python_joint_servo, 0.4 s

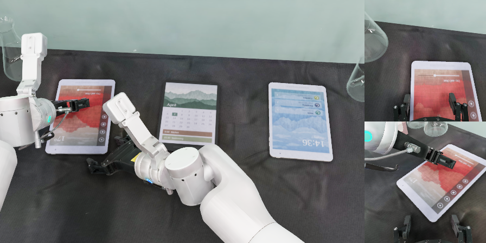R joints 46 -3 -58 -46 37 22 12, 578 151 21, 50 68 -54, 75 -65 -12, 70. L joints -47 15 20 -42 -37 43 5, 699 254 22, 68 -9 -73, 1 -99 13, 70. Camera 107 -13 840, 56 1 -83, 2 -100 0
right.servo_j([0.797, -0.047, -1.014, -0.796, 0.646, 0.390, 0.206])
right.gripper.move(0.070)
left.servo_j([-0.817, 0.257, 0.346, -0.738, -0.648, 0.757, 0.082])
left.gripper.move(0.070)

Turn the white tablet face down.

right.servo_j([0.801, -0.066, -1.021, -0.754, 0.643, 0.366, 0.211])
left.servo_j([-0.883, 0.319, 0.422, -0.766, -0.658, 1.071, -0.029])
